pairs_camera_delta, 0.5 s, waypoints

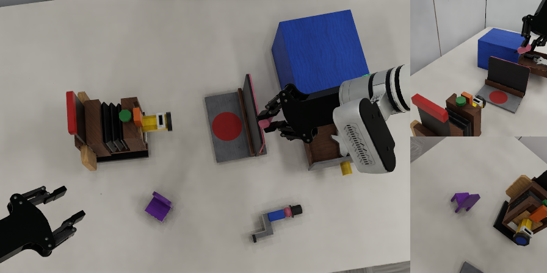R 100 -25 779, -70 16 70, -49 -82 -30, 17. L -196 99 709, 63 -35 69, 63 75 -20, 38. Camera 921, 0 -26 -97

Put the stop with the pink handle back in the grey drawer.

R: position x=+51 y=+21 z=+11 rotation rx=+16.3 ry=+13.8 rz=-26.6 grip=-15 | L: position x=+0 y=+0 z=+0 grip=+1
